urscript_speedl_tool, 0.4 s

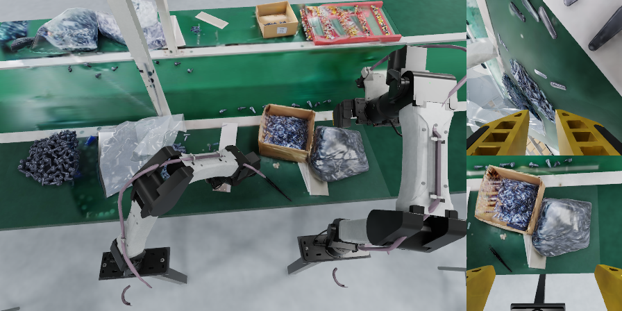R 318 562 421, -5 90 43, 100 3 5, 94. L -126 820 412, -61 62 50, 26 75 -61, 24. Camera 871, -2 87 49, 100 3 0

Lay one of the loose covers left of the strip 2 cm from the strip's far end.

speedl(in_tool([0.000, 0.000, 0.000, 0.00, 0.00, 0.00]), a=5) # right
rq_move(0) # right
speedl(in_tool([0.000, -0.001, 0.002, 0.09, 0.07, -1.74]), a=5) # left
rq_move(189) # left
